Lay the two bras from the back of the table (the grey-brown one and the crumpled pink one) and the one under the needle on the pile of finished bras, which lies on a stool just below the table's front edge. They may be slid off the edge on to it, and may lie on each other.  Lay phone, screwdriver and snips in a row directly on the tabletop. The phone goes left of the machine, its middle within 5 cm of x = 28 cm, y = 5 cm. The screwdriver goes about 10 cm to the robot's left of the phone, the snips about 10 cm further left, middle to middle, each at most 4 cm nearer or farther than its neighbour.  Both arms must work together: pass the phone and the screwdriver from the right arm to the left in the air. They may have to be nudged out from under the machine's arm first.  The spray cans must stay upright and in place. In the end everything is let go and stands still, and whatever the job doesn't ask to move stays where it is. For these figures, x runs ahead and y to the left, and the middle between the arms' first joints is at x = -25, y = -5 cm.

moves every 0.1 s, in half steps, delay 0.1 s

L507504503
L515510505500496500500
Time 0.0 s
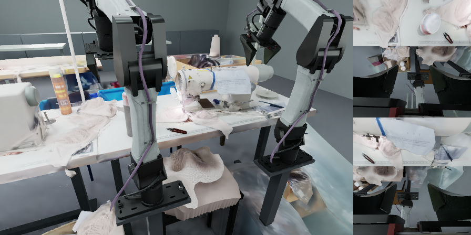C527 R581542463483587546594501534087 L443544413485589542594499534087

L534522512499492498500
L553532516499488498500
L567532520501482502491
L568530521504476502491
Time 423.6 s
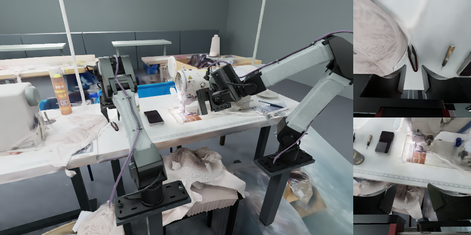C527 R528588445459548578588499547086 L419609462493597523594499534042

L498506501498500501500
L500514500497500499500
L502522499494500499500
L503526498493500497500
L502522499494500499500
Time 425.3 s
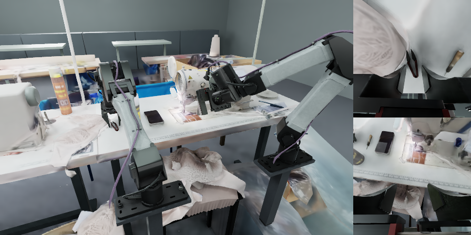C527 R528588445459548578588499547086 L420616462495598519594498534041

L498500497498500501494
hold
hold
hold
L499500498498500501489
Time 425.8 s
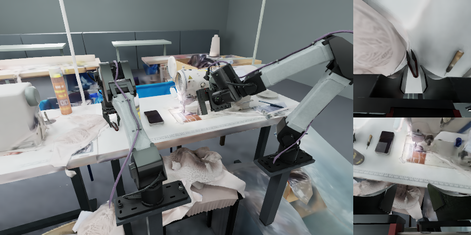C527 R528588445459548578588499547086 L420616462495598519594498534033

L499500498498500501489
L499500498498500501493
hold
hold
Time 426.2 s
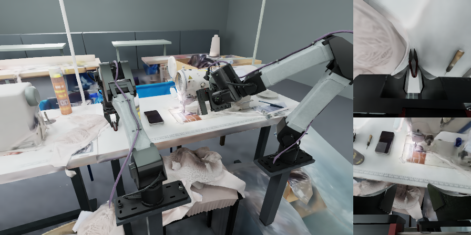C527 R528588445459548578588499547086 L420616462495598518594498534023

hold
L498500501500500500491
L498500501500500500491
L498500501500500500495
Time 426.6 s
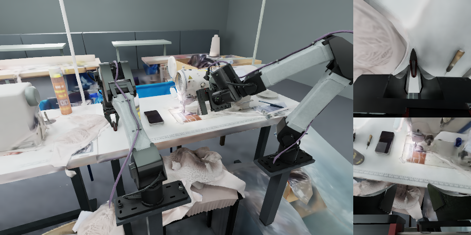C527 R528588445459548578588499547086 L420616462495598518594499533019

hold
hold
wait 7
L500502500500500500506
L500502500500500500506
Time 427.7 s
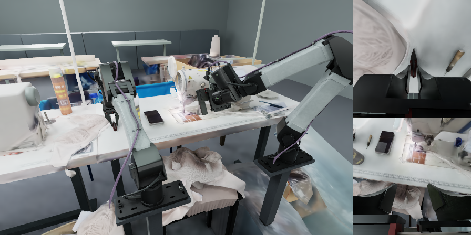C527 R528588445459548578588499547086 L419616462495598518594499533018

hold
hold
hold
hold
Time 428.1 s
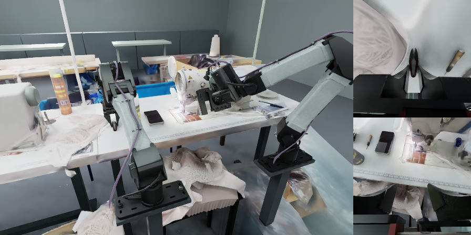C527 R528588445459548578588499547086 L419616462495598518594499533023

L500500500500500500508
L500500500500500500508
L500500500500500500505
hold
hold
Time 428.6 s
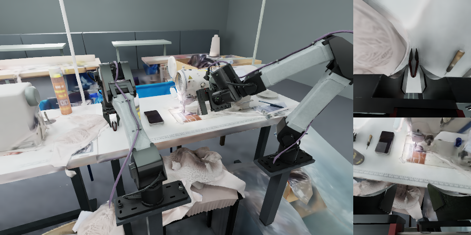C527 R528588445459548578588499547086 L419616462495598518594499533030

hold
L500500500500500500508
L500500500500500500508
L500500500500500500505
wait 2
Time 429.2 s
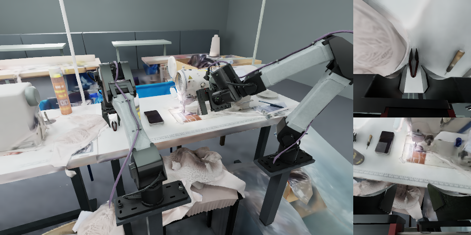C527 R528588445459548578588499547086 L419616462495598518594499533038

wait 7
L500490500503500501500
L501478502506500501500
L499460503509500504500
L499440506515500505500
L500414507521500508500
L497388511528500511500
L496376519532500513500
L492378524534500512500
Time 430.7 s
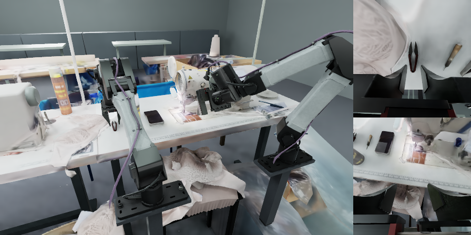C527 R528588445459548578588499547086 L420611460494598519594499533038

L494412520527500509500
L497444514518500505500
L499462510514500503500
L499464510513500501500
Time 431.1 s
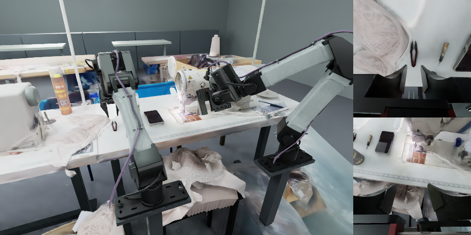C527 R528588445459548578588499547086 L420602462491596527594500533038

L499464510513500501500
L499464510513500501500
L499466510513500501500
L499468510513500501500
L498478508508500502500
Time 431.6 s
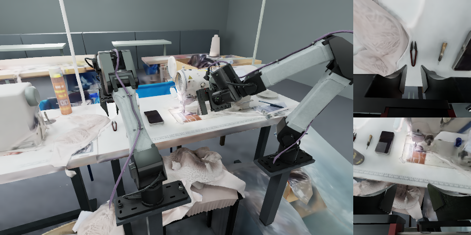C527 R528588445459548578588499547086 L420600462490595529594500533038

L499492506
L501504502
L501508502
L501508502
